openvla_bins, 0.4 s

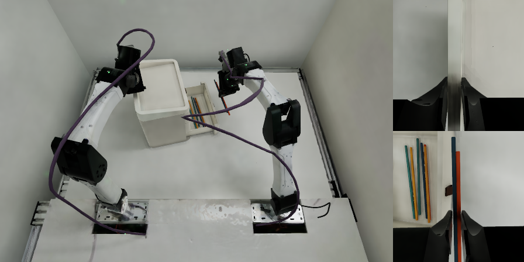R 116 -171 1041, -32 5 94, 93 -16 33, 9. L -240 -170 890, -18 -25 95, 97 -21 13, 15. Camera 950, 0 -50 -87

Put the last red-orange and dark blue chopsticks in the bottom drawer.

90 124 127 126 123 140 0 128 128 128 128 128 128 0
